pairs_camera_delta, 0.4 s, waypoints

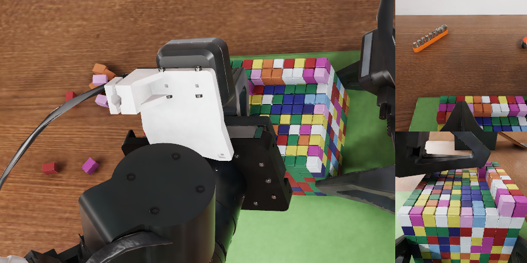R 105 1 757, -86 7 51, 16 -91 38, 81. L 29 -34 741, 27 -73 62, 92 0 -40, 0. Camera 698, -37 -41 -83

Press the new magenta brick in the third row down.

R: position x=+0 y=+0 z=+0 grip=-2 | L: position x=+2 y=+4 z=+7 rotation rx=-0.7 ry=-0.9 rz=+1.3
